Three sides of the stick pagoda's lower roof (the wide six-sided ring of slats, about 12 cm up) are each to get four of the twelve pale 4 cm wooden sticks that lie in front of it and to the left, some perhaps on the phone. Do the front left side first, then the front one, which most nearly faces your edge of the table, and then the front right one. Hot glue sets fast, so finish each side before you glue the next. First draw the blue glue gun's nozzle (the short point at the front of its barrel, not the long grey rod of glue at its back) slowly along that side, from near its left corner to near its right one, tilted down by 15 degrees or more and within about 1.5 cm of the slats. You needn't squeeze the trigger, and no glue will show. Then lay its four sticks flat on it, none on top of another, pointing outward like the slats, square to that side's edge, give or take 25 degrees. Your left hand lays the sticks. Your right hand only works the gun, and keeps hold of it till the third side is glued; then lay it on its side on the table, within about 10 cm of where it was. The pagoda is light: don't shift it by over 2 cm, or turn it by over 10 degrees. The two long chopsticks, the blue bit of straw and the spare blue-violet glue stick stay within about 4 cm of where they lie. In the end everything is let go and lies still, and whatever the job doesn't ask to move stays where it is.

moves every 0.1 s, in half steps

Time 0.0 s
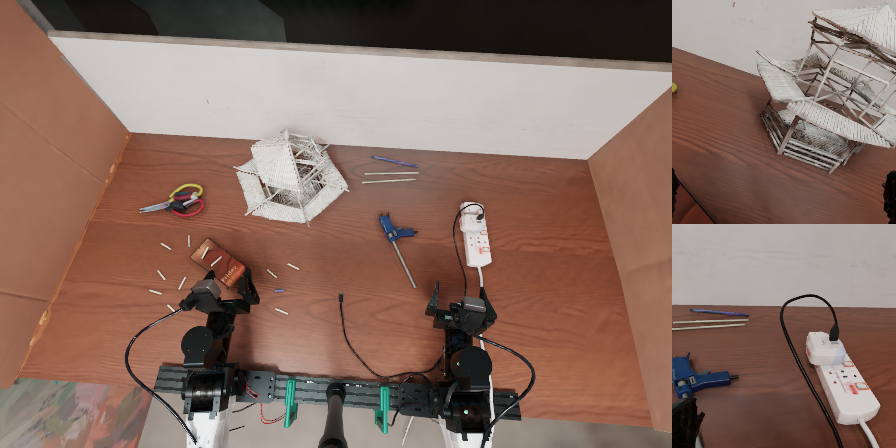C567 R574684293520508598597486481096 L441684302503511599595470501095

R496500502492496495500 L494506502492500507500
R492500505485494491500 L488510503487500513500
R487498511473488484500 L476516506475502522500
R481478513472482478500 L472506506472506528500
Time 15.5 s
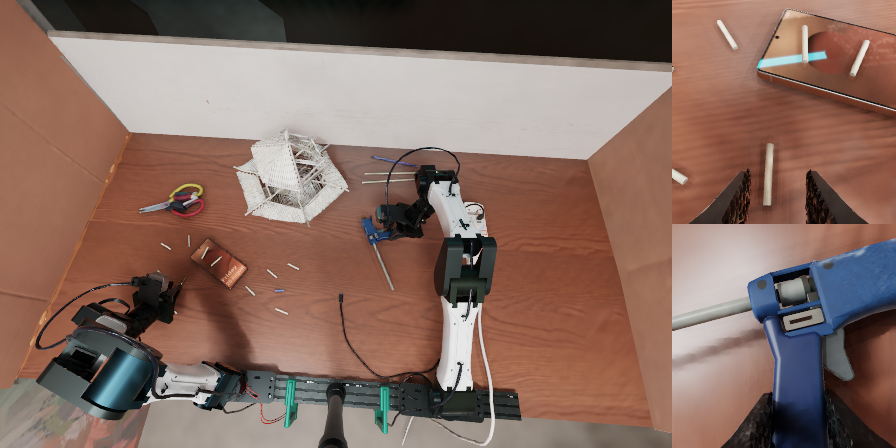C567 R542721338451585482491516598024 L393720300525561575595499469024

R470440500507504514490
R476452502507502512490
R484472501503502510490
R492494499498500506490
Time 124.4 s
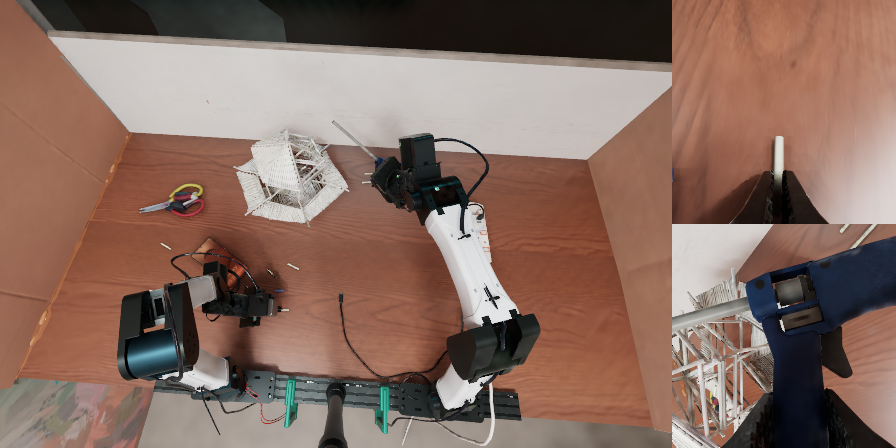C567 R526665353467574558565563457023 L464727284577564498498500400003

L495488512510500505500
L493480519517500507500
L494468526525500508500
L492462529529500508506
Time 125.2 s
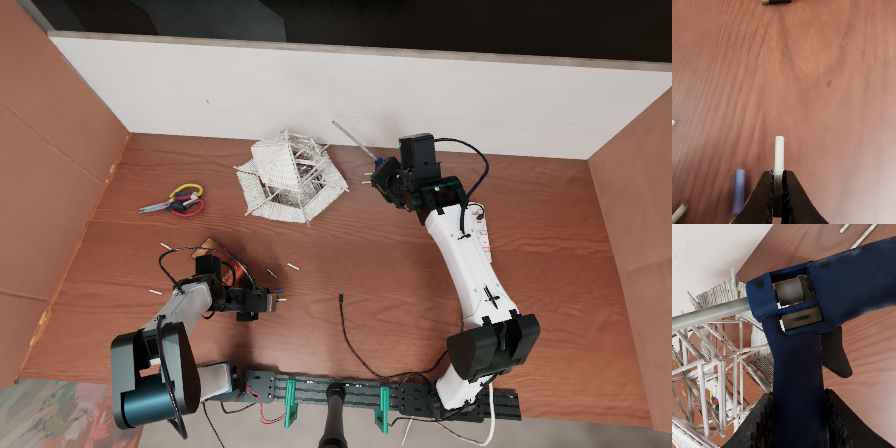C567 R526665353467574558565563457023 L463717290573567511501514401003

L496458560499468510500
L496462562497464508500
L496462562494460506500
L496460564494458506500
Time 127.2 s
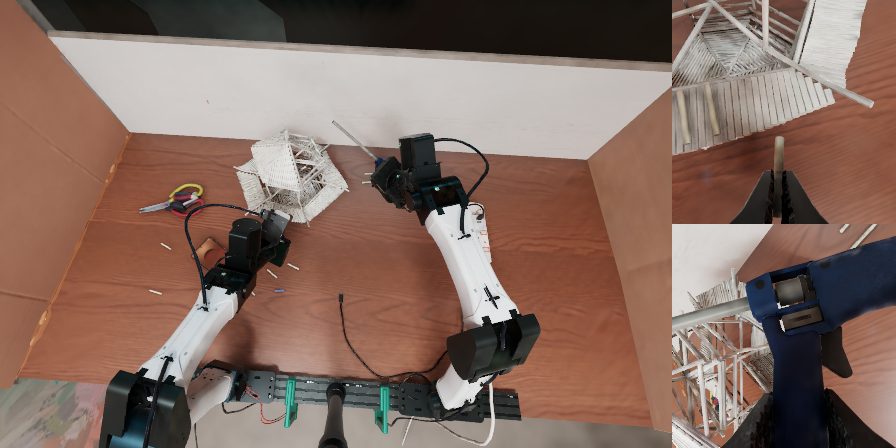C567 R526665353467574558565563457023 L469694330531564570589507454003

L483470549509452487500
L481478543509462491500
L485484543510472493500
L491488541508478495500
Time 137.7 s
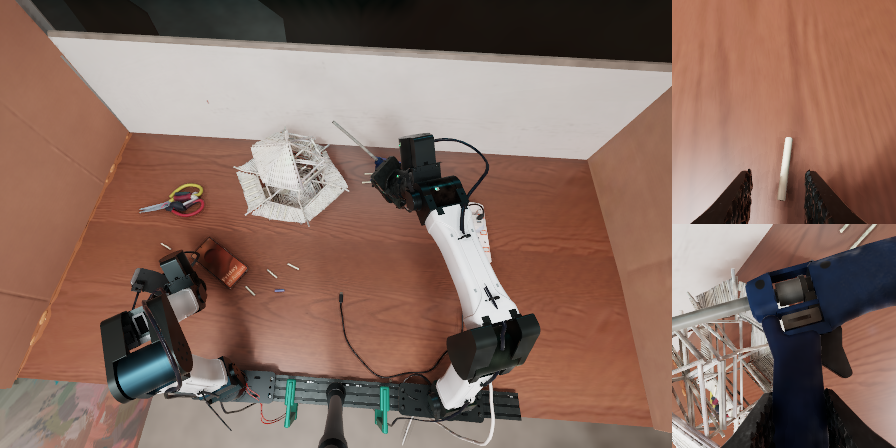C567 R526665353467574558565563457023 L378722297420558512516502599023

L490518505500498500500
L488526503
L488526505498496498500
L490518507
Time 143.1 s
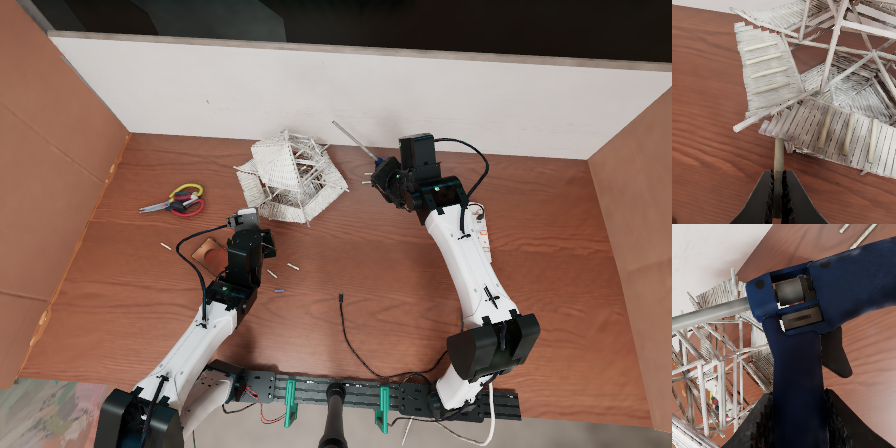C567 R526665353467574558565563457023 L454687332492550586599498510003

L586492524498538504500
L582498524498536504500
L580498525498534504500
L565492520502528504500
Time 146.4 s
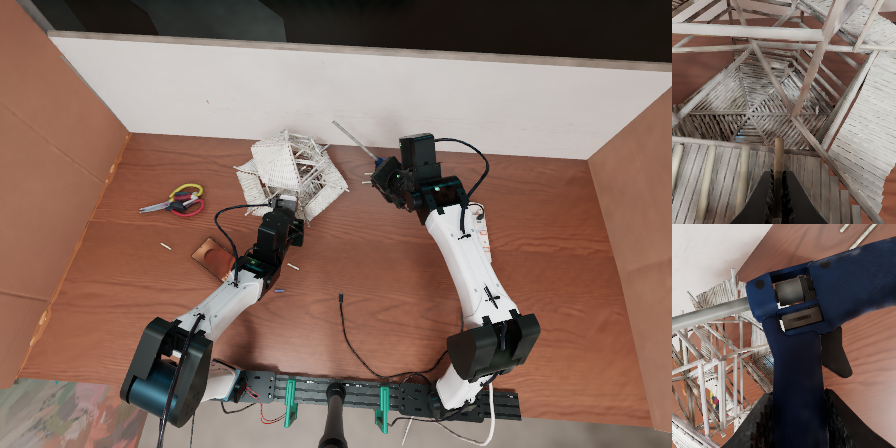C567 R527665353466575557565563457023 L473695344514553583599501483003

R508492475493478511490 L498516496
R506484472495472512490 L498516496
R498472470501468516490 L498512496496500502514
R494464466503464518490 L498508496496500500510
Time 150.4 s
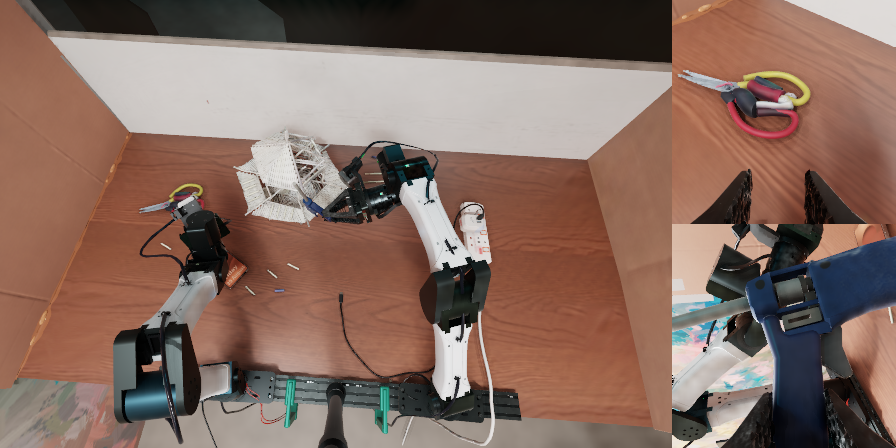C567 R496664327405525479522597513023 L410695341450547572582498558023

L421562461492466499500
L425558463492468499500
L425558461492468499500
L423556461494466498500
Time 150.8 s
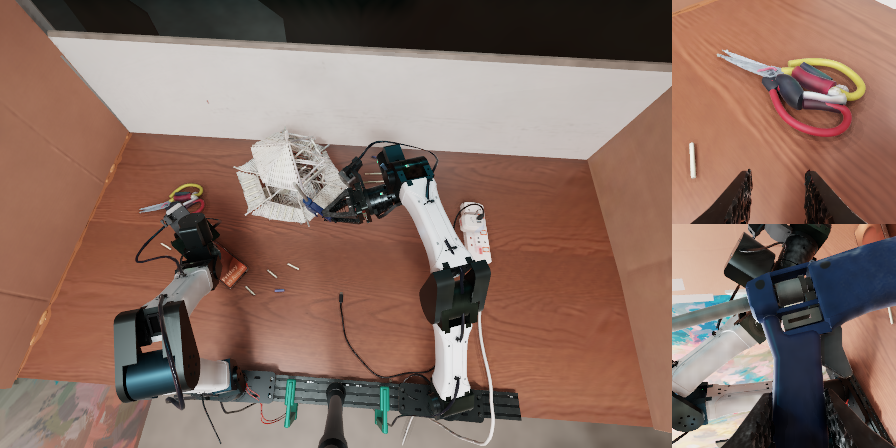C567 R496664328405525479522597514023 L399704338441551563573500569023

L429548463494468500500
L429548463496468500500
L430540469498468500500
L430538469498468500500
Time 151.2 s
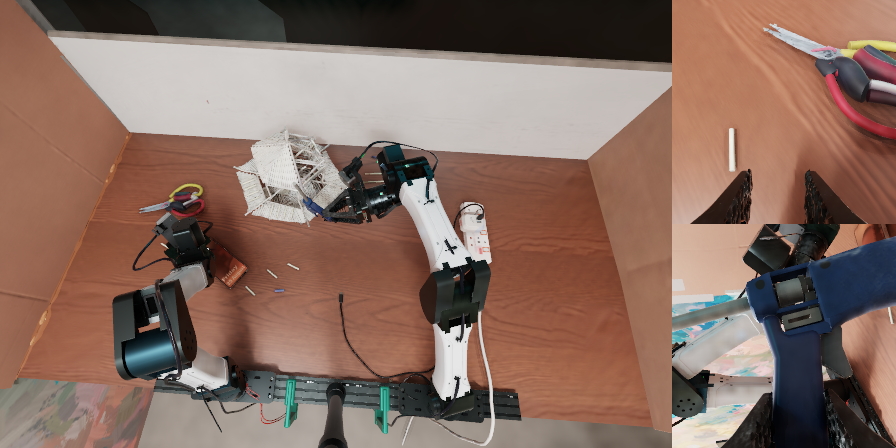C567 R496664328405525479522597513023 L389713334434555552563502578023

L448520479502476502500
L459512487504482504500
L463514490504484504500
L465520488502484502500
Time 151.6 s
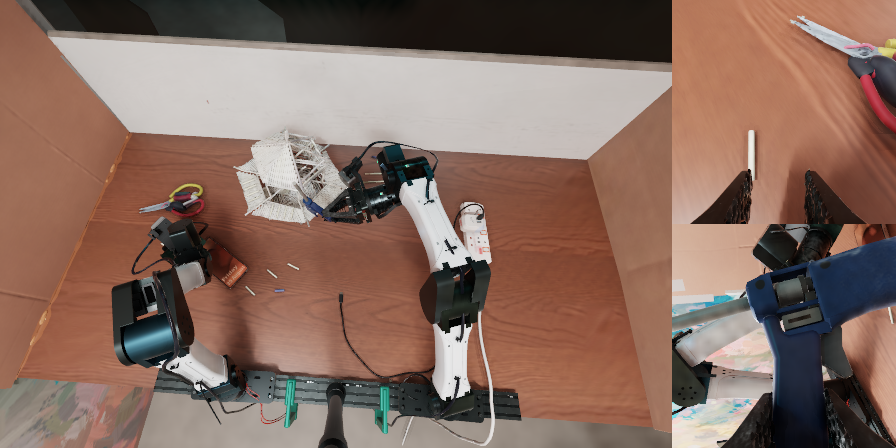C567 R496664328405525479522597513023 L384717333431555547558502582023

L467518486502486502500
L471512488502488504500
L473508490502488504500
L475510490502488502500
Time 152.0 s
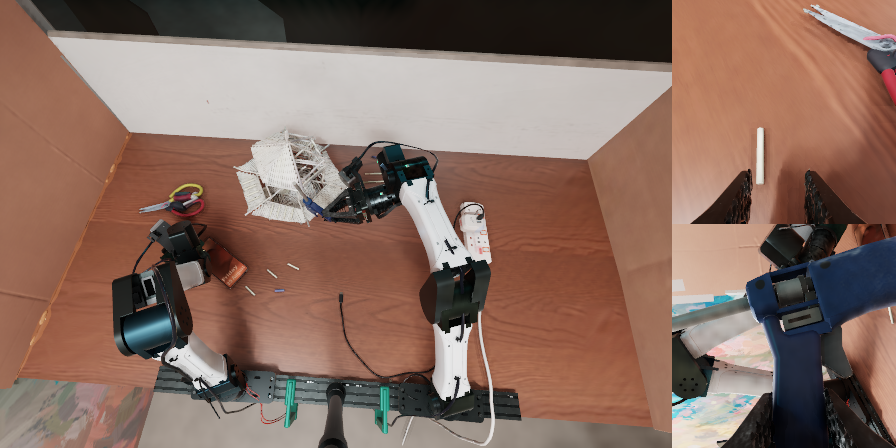C567 R496664328405525479522597513023 L382721332430555545556502583023

L473508490502488504500
L471508490502488504500
L475504490502488504500
L481500489502490504500
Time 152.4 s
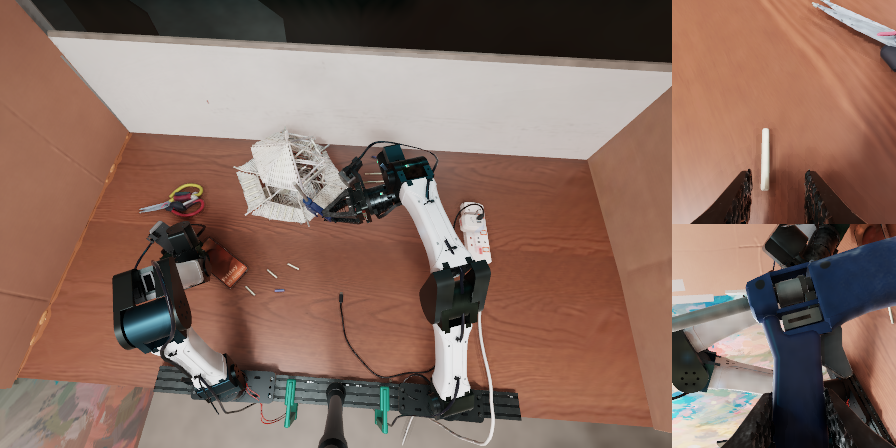C567 R496664328405525479522597513023 L381723332429555544554503584023

L483494489502492504500
L483494491502492504500
L485496489502492502500
L485496489502492502500
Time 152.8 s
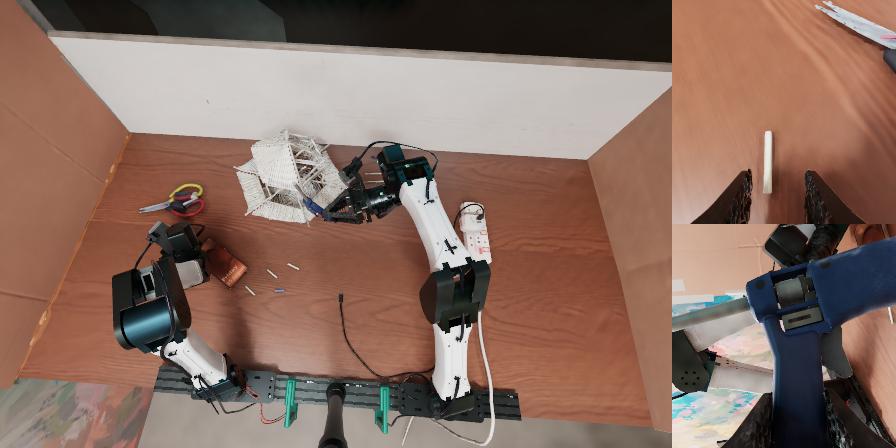C567 R496664328405525479522597513023 L380722332429555544553502585023

L487496491502492502500
L492496495
L496498498
hold
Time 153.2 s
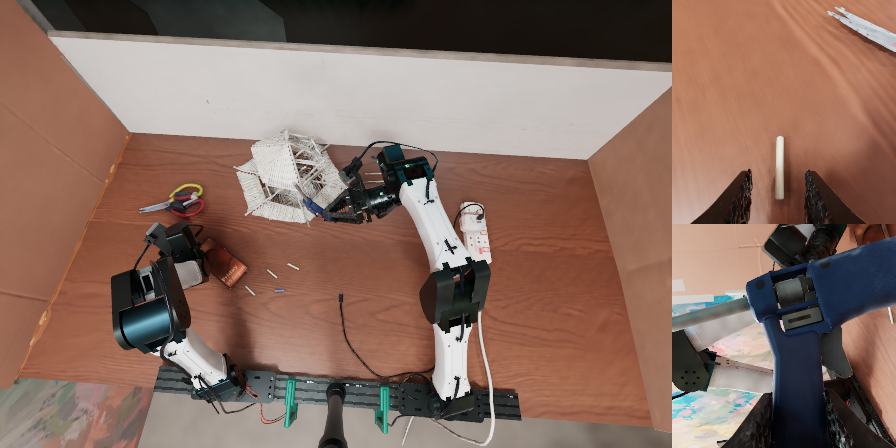C567 R496664328405525479522597513023 L379722331427554542551502586023

hold
hold
hold
R492512497506496494490
R486524495511494487490
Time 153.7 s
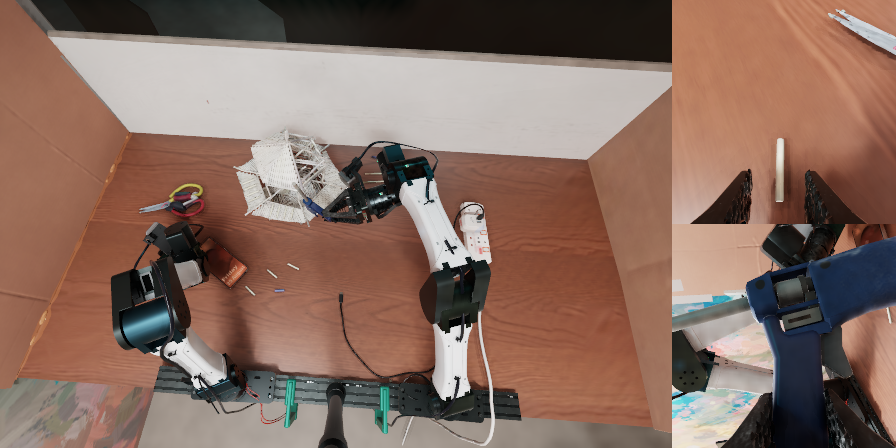C567 R496664327406526479524596514023 L378722331427554542551502586023

R478534494517492481490
R471542492520490477490
R473544492520490475490
R478544494518490475490
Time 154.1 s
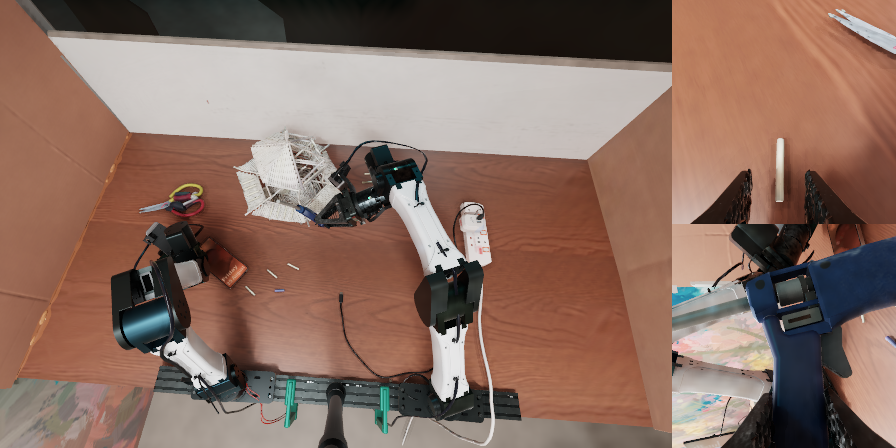C567 R491670326410538477533592523023 L378722331427554542551502586023

R484540497518492477490
R486536501519494479490
R488530503517494481490
R490528501513494483490
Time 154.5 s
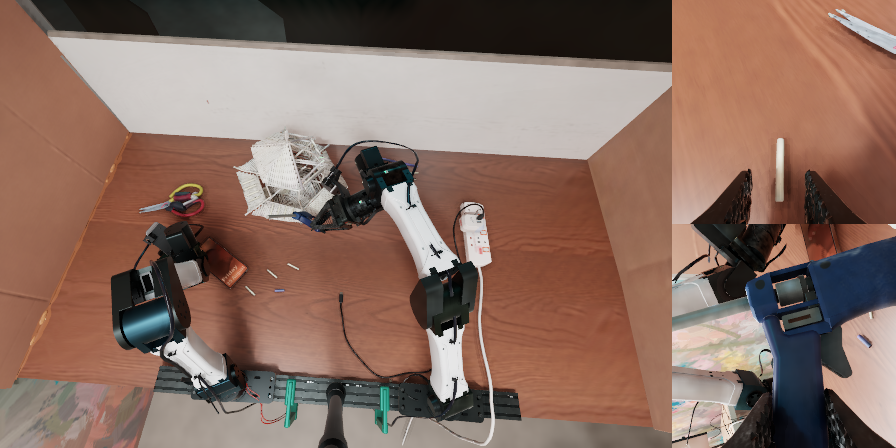C567 R489675325416548477541586530023 L378722331427554542551502586023

R496522504513496487490
R501516510513496491490
R503514514516496493490
R505514514516496493490
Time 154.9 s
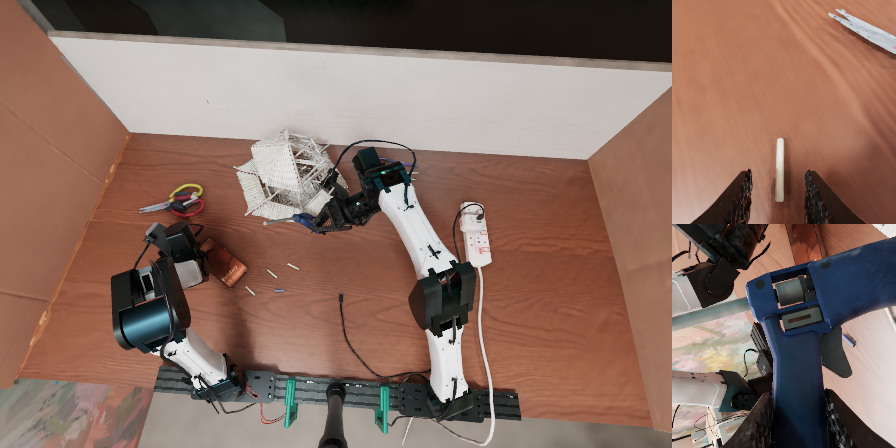C567 R490677325418553478545583534023 L378722331427554542551502586023

R507514516516496495490
R507512518518496495490
R509510519516496495490
R511510517516496495490
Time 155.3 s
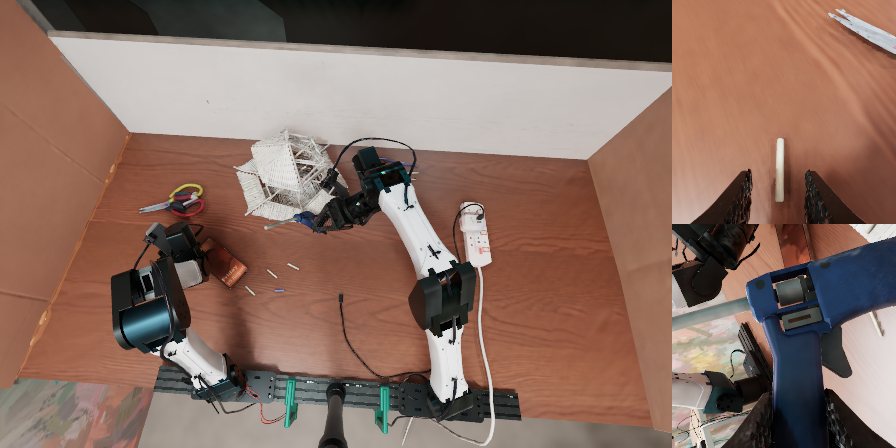C567 R490678326420557479546580539023 L378722331427554542551502586023

R513508519516496497490
R515508521516498497490
R520508523516498497490
R522510525514498497490
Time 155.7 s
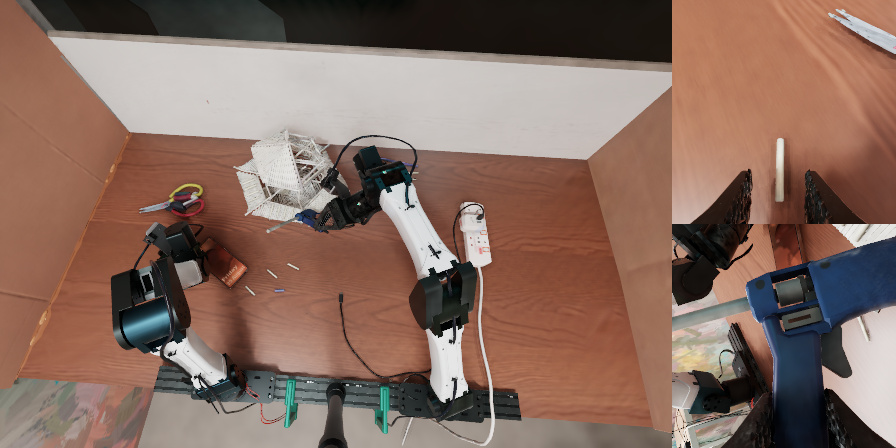C567 R491679327421558481547577543023 L378722331427554542551502586023

R524510522514498497490
R522510523514498497490
R522510523514498495490
R522510523514498495490
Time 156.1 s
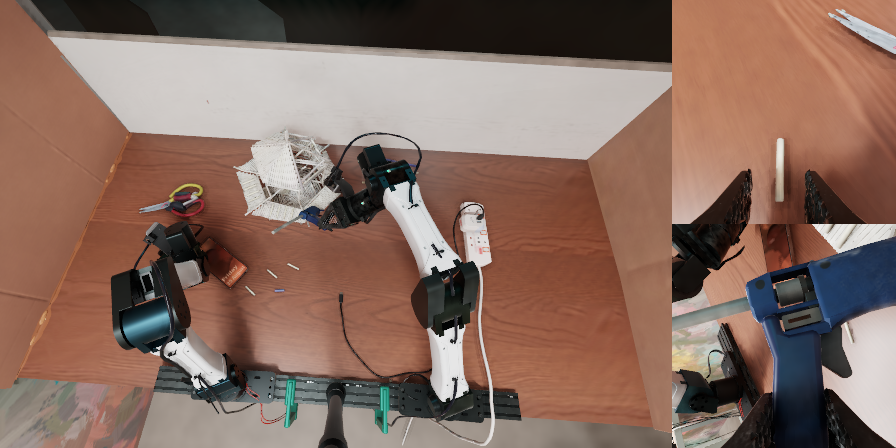C567 R494680329422560484547574548023 L378722331427554542551502586023

R522510523516498495490
R522510525516498495490
R522510525516498495490
R524510524514498495490
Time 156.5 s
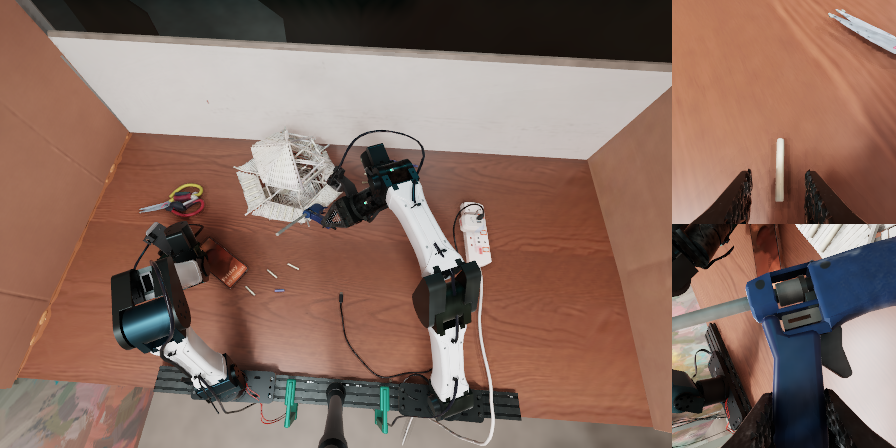C567 R496681330423563486548571552023 L378722331427554542551502586023

R524510524516498495490
R522510525516498495490
R522510525516498493490
R524510522514498493490
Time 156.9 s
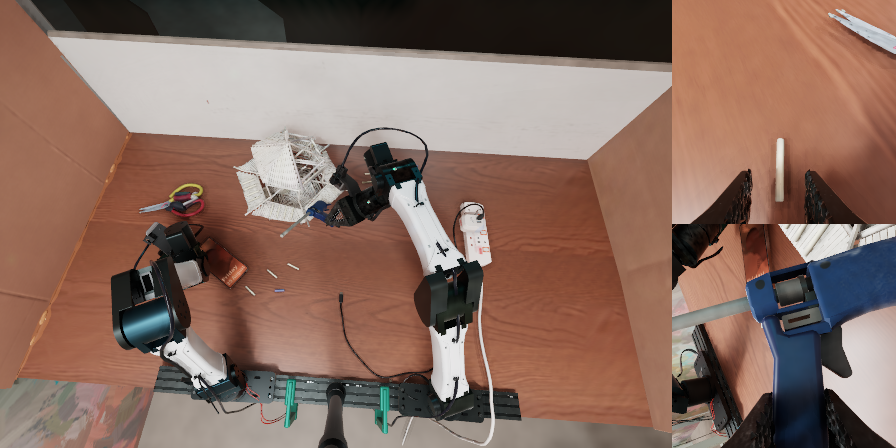C567 R498682332425565488549567556023 L378722331427554542551502586023

R524510524514498495490
R526508524514498495490
R524510524514498495490
R524510524516498493490
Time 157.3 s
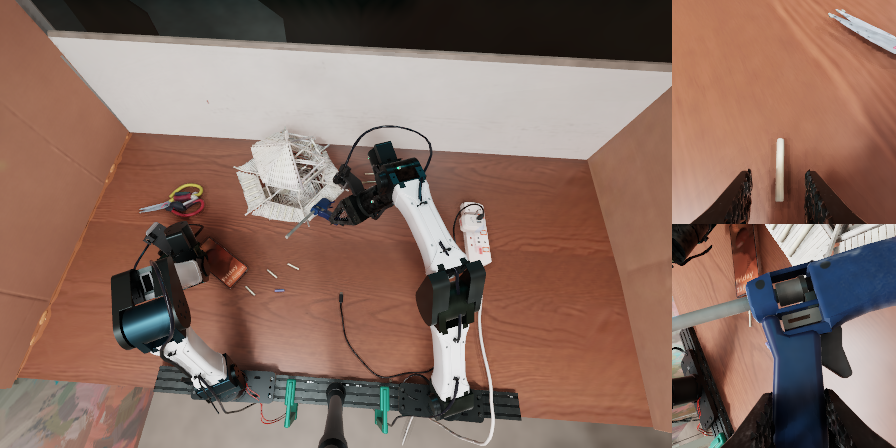C567 R501683333426567490550564558023 L378722331427554542551502586023

R524508524514498495490
R526506524514498495490
R528504524512498497490
R528504524512498497490
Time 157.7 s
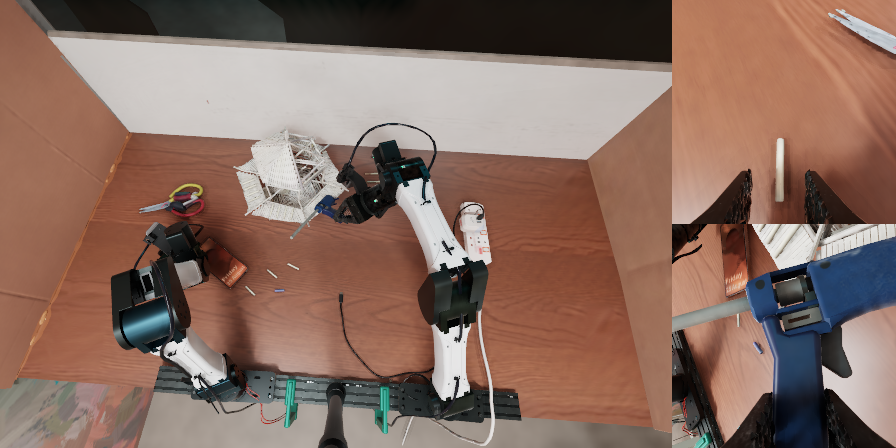C567 R504684336427568493551560562023 L378722331427554542551502586023

R526502522512498499490
R524502522512498499490
R521502521510498499490
R519500519510500499490
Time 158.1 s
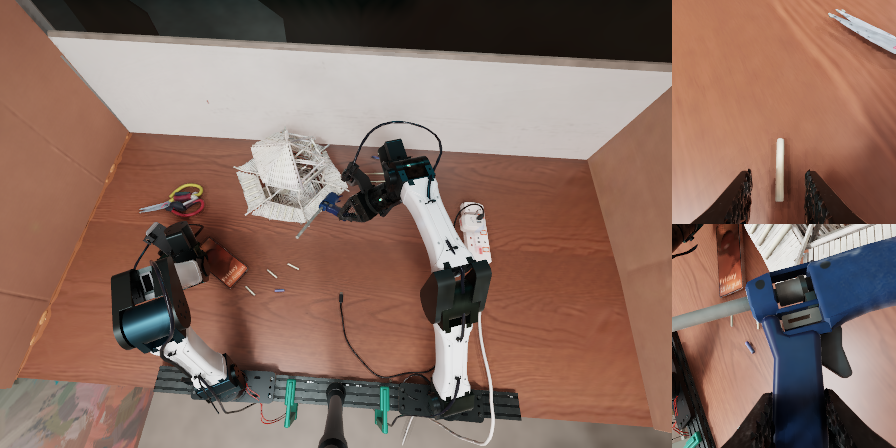C567 R506684337427568495550558564023 L378722331427554542551502586023

R519490517507500508490
R519478513503502514490
R524460504496504522490
R524446494490504531490
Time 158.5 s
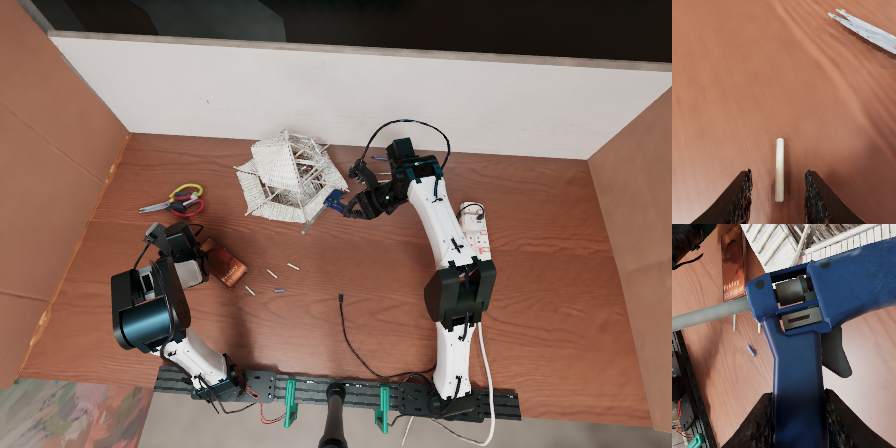C567 R509682338424564496549562562023 L378722331427554542551502586023

R525430488487506537490
R523418486487506541490
R535424484502502528490
R549430483519498515490
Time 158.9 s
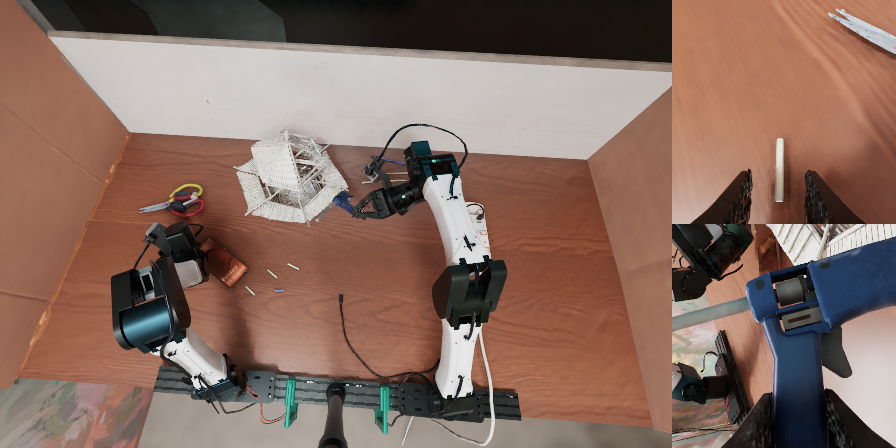C567 R515676335416553493542574552023 L378722331427554542551502586023

R563450490536492502490
R576468493548486493490
R582496496549482485490
R586520498547480479490
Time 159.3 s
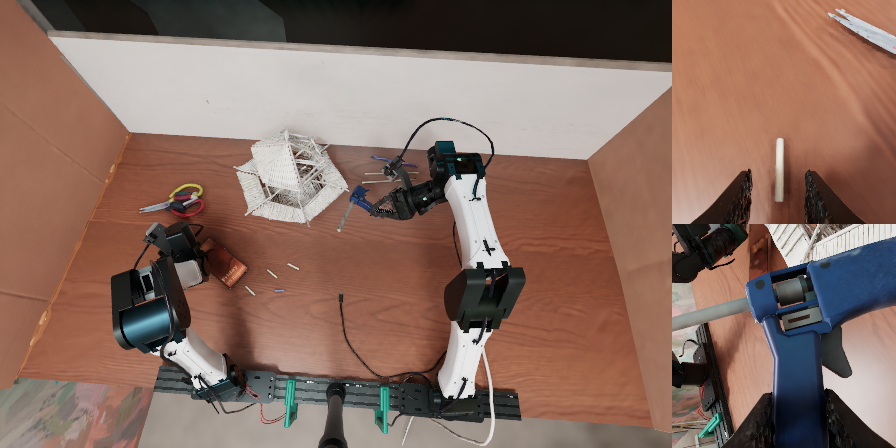C567 R526674335417556498541563566023 L378722331427554542551502586023

R566518497537482481490
R562524498533480482490
R562532498533476482490
R554532498527478484490
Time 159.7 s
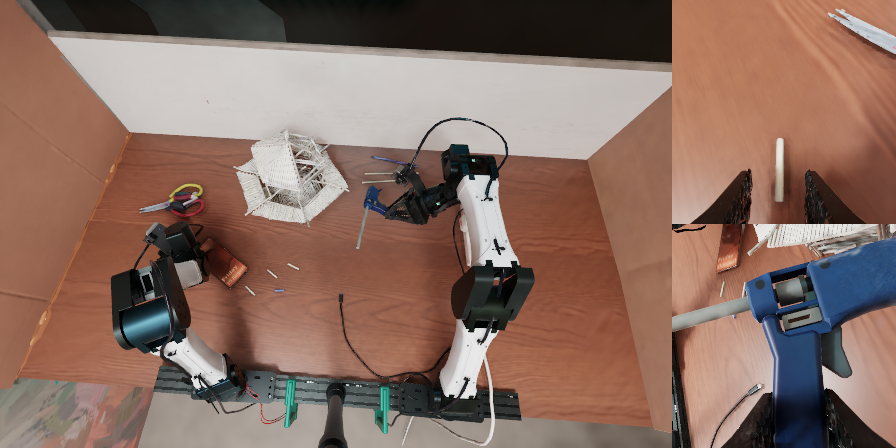C567 R535679336422563501540548578023 L378722331427554542551502586023

R554550502525476482490
R550566505523472482490
R544568505517474485490
R540586505515472483490
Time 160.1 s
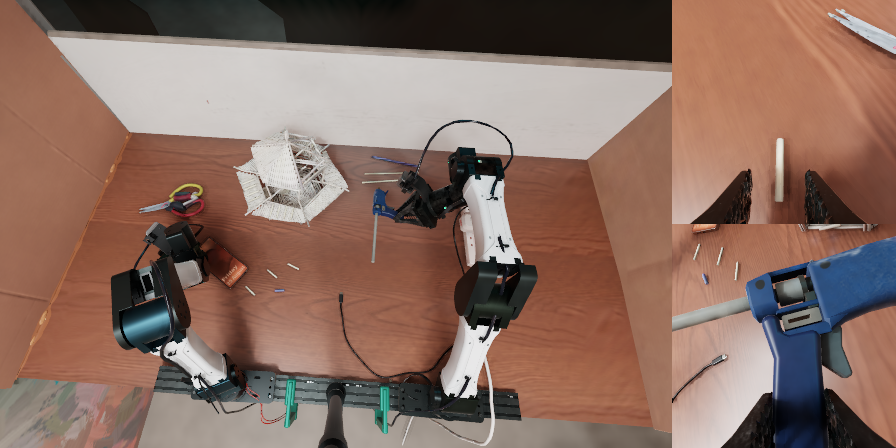C567 R541686336427569500533535587023 L378722331427554542551502586023

R539594507515468483490
R532586506513470485490
R529590508513468487490
R525594510517464487490
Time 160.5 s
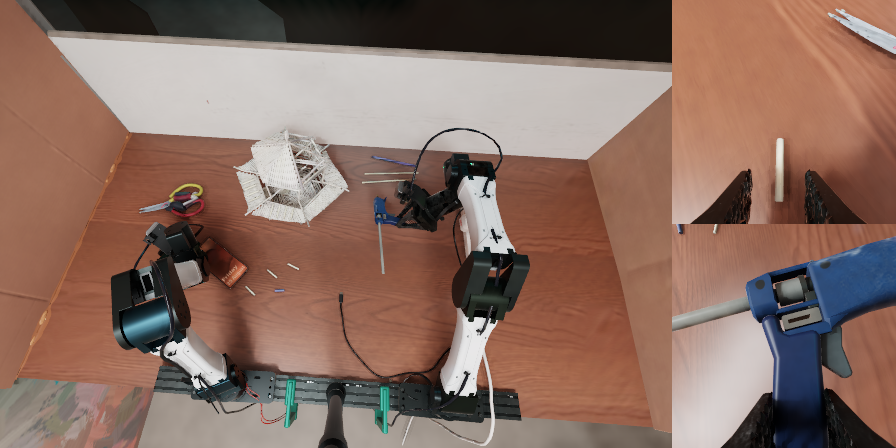C567 R545698338433574495521526594023 L378722331427554542551502586023

R521578507513470489490
R511574507515466491490
R499568510519462491490
R489568515524458492490
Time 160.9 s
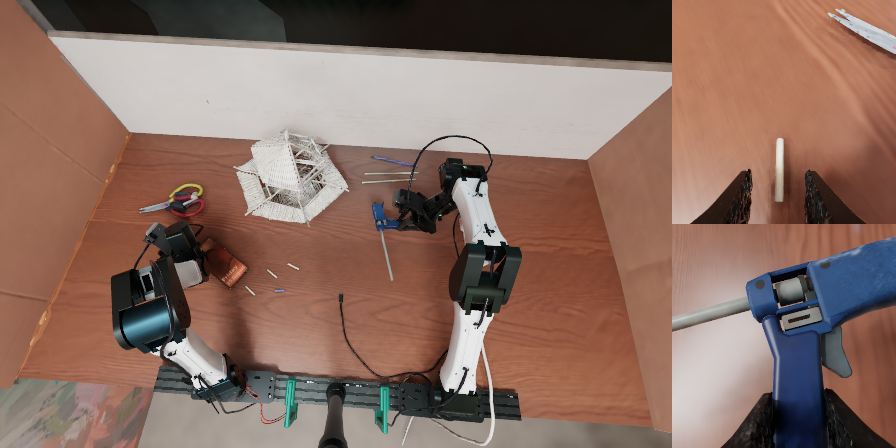C567 R547708340437577492507516598023 L378722331427554542551502586023

R483562517526458494490
R483542513520466495490
R489536513516476497490
R495534514514482497490
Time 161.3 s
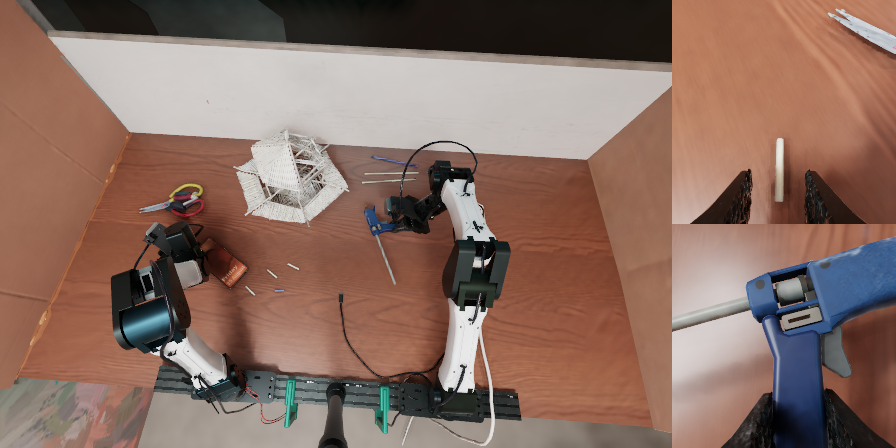C567 R544714341439579490493507600023 L378722331427554542551502586023

R497536510510486497490
R494538502504488498490
R494540498500490498490
R494542494498490498490
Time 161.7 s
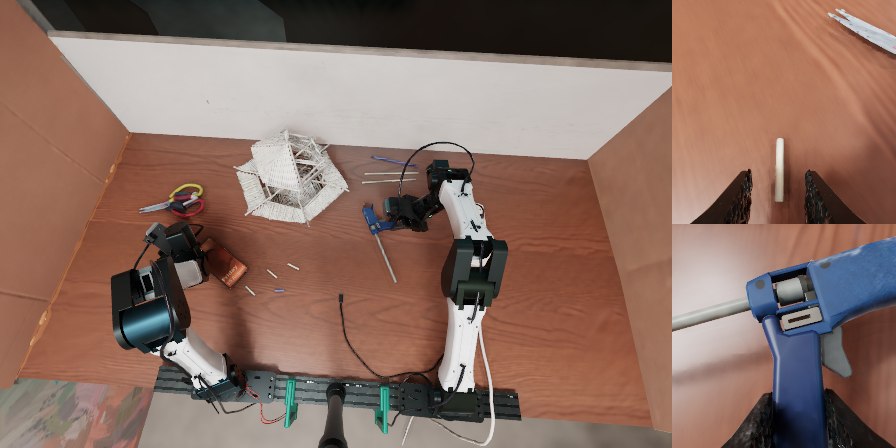C567 R543716344440580493488500599023 L378722331427554542551502586023

R495542492498490498490
R495542492498492498490
R495538492498492498490
R495532490496494498490
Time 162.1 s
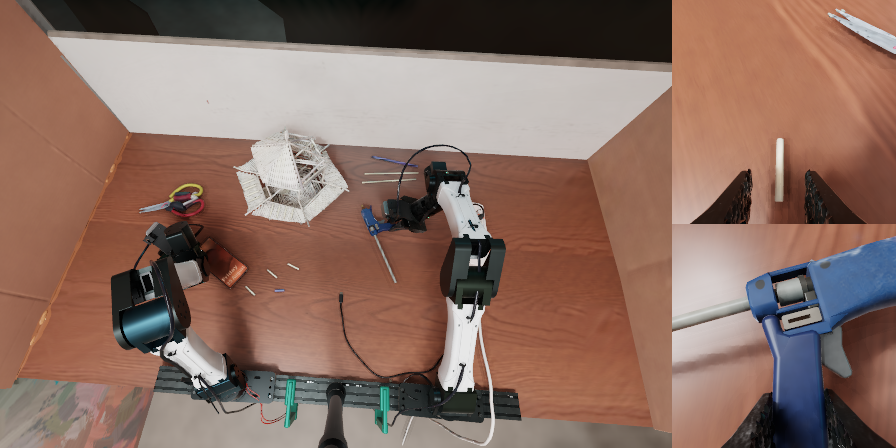C567 R543719344440580493486498599023 L378722331427554542551502586023

R497528490494496498490
R497526490494496498490
R497524492494496498490
R497524492494496498490
